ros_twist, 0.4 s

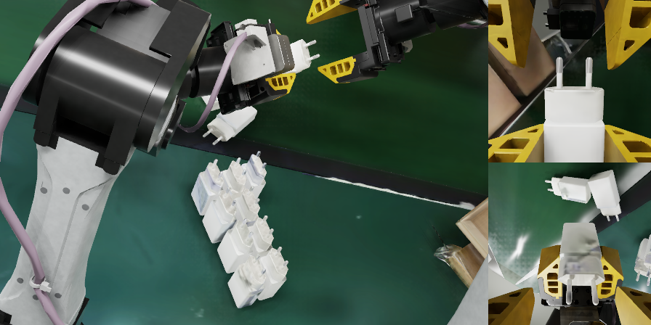R 407 -47 196, 11 65 -76, -79 -41 -46, 55. L 406 -10 149, 48 -88 -2, -80 -42 -44, 34. Camera -173 159 704, 58 -18 -79, 6 -96 27

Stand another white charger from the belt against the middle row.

right_twist: {linear: {x: 0.000, y: -0.001, z: -0.001}, angular: {x: -0.01, y: 0.00, z: 0.00}}
right_gripper: {position: 0.056}
left_twist: {linear: {x: 0.000, y: 0.000, z: 0.000}, angular: {x: 0.00, y: 0.00, z: 0.00}}
left_gripper: {position: 0.000}
